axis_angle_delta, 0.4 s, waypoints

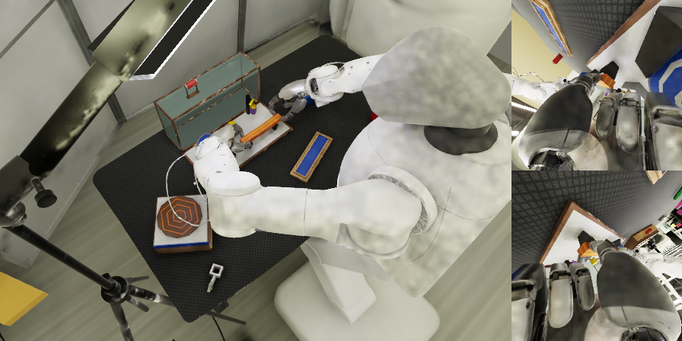R 523 -31 64, -4 50 -87, -100 -2 4, 23, tips -39 -81 197, -37 -111 198, -18 -77 99, 1 -78 93, 19 -85 82. L 521 128 65, -14 -63 -76, 99 -13 -8, 25, tips -46 81 196, -45 114 197, -21 74 101, -1 77 95, 18 83 84. Camera -48 557 1043, 40 -33 -86, -64 -76 0

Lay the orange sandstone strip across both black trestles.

right position: 0.0 0.0 -0.7; rotation: -0.31 -0.94 0.15 0.1; gripper: 0.0; thumb: 0.0 0.0 0.0
left position: 0.0 0.0 -0.7; gripper: 0.0
